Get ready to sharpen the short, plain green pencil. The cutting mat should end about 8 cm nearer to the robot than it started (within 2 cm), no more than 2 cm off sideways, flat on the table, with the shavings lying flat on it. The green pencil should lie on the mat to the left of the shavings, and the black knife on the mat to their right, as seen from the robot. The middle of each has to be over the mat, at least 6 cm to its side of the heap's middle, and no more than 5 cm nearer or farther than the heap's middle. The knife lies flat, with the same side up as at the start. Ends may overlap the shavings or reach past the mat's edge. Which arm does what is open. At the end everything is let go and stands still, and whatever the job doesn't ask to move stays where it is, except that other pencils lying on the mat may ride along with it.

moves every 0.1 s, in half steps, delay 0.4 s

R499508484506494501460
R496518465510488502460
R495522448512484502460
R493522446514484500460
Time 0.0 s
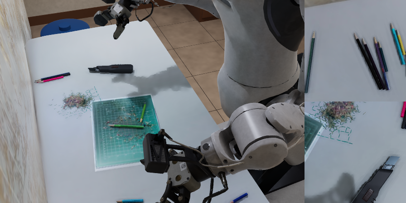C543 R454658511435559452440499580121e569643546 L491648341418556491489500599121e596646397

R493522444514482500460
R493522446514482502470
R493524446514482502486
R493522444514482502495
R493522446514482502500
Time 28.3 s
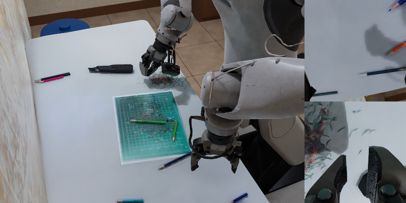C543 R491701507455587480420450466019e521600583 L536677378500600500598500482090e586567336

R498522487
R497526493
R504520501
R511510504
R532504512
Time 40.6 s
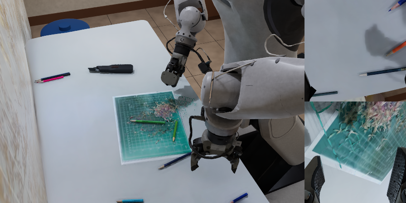C543 R514696484471577443465436432063e527602584 L536677378500600500598500482090e586567336

R441496538518488499500
R439494536516490501500
R441494537516490499500
R441494538518488499500
R437494536516490499500
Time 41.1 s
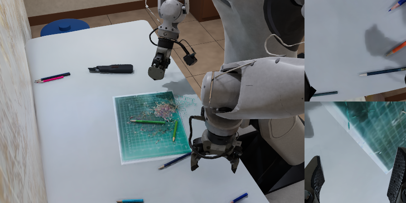C543 R501696494481587454471451418063e521592585 L536677378500600500598500482090e586567336

R439494536516490499500
R439494534516490499500
R442494533516490499500
R440494532516490499500
R442494533514490498500
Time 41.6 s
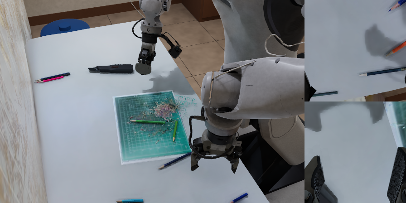C543 R489696505489594467479466408063e519589585 L536677378500600500598500482090e586567336

R440492530514490498500
R442494533516490499500
R442494529514492498500
R465496514508496499500
R469498513506496499500
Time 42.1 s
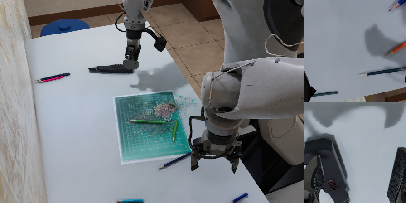C543 R477696514496598482488482402063e518593584 L536677378500600500598500482090e586567336

R470502519509494497500
R464500520510496500500
R479498506506496499500
R483500505504498499500
R483502507504498499500e483494493
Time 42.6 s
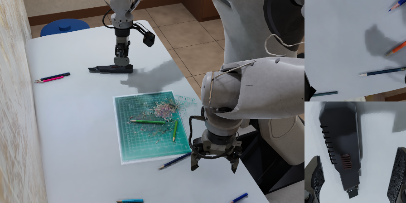C543 R469695520499600491494491401063e516597581 L536677378500600500598500482090e586567336

R482504509504498499500e481490493
R480500509504496501500
R483498507
R489500504502498500500
R489502506504498499500
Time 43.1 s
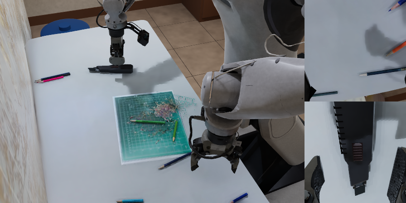C543 R465696523501600498498498400063e513599579 L536677378500600500598500482090e586567336

R487502506
R490500500e487486496
R496498499e488484498
R493494503
R494496501
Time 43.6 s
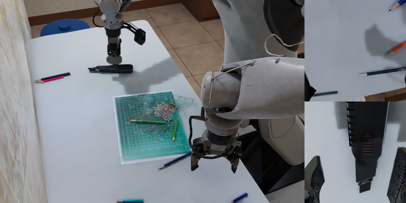C543 R462697525501600501500501400063e511599578 L536677378500600500598500482090e586567336

hold
hold
hold
hold
hold
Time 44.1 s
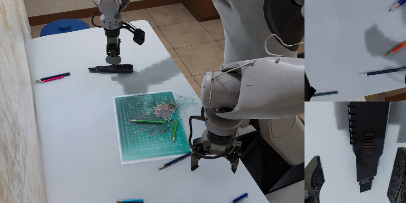C543 R461697525501600501500501400063e509598577 L536677378500600500598500482090e586567336

R500510490
R499520482
R503518484
R503520492
R502522498e485496491
R504522499e483494491
R498514500
R496510497
R500512498
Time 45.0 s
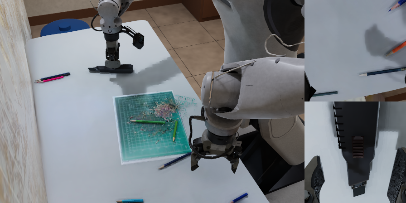C543 R461700523501600500499500400063e508600576 L536677378500600500598500482090e586567336

R502514498
R504514501e487494492
R504512501e487490494
R496502501502500500460
R496498497502500502460
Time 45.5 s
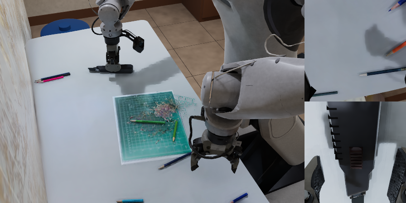C543 R461704523501600500500500400063e506599574 L536677378500600500598500482090e586567336

R500500498500500500460
R502502498500500500466
R502502500500500500466
R500500500500500500466
hold
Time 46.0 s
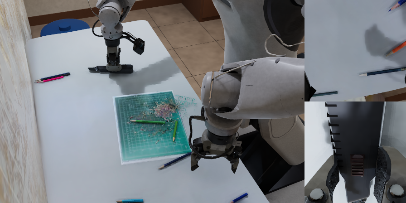C543 R461705522501600501500501400034e504598573 L536677378500600500598500482090e586567336

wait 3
R500484500
R502466500
R508452489
R516448476
R530466465498496502490
R537484462
